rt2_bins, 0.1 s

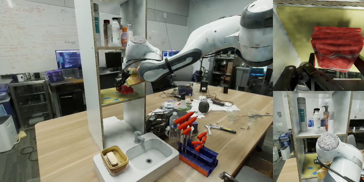R 804 16 373, 61 -14 -78, 6 99 -13, 68. Camera 73 432 596, 79 -55 -28, -57 -82 0

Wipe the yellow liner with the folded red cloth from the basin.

0 138 143 127 128 125 137 168
